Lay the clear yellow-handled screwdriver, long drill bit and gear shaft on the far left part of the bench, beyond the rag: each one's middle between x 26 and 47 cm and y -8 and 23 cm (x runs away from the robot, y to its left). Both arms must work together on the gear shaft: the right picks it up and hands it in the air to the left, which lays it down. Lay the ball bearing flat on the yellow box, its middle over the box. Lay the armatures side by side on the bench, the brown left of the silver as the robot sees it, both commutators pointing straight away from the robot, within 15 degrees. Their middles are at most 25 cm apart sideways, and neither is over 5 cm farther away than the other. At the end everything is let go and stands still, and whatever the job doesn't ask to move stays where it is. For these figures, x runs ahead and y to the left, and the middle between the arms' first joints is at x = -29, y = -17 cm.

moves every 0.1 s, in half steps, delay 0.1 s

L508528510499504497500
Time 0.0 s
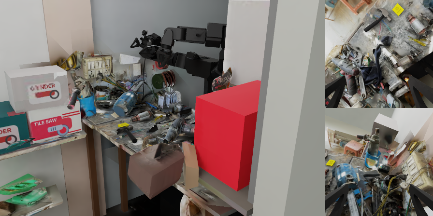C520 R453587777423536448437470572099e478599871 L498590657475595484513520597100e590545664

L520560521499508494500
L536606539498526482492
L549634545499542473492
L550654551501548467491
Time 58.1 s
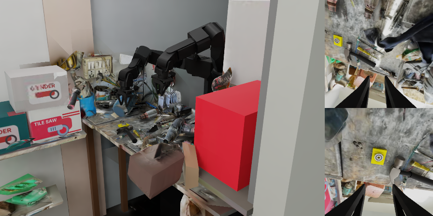C520 R444652678492599490575500434044e471585754 L497623640486598510580517442023e564544674

hold
hold
hold
hold
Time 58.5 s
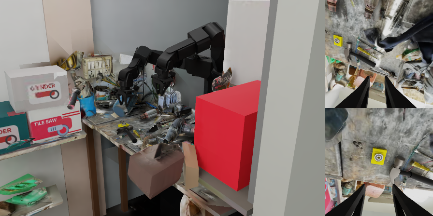C520 R444652678492599490575500434044e471585754 L497623640486598510580517442023e564544674

hold
hold
hold
hold
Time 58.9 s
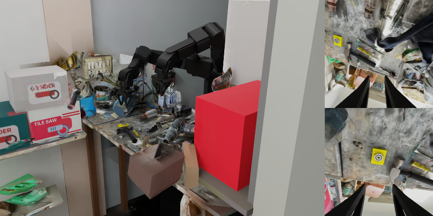C520 R444652678492599490575500434044e471585754 L497623640486598510580517442023e564544674

done
